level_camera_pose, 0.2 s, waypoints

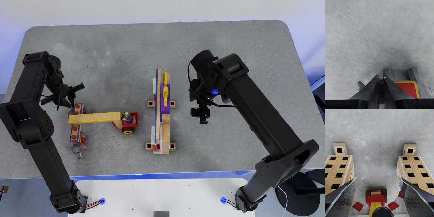R 99 650 297, -26 97 0, -1 0 -100, 52. L -389 795 369, 11 97 -21, 90 0 44, 6. Camera 847, 0 91 41, 100 0 0
R525662324474597500499500400052 L403699342511597479590500544006

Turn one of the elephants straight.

R525662324474597500499500400051 L403699344506597477597500525000
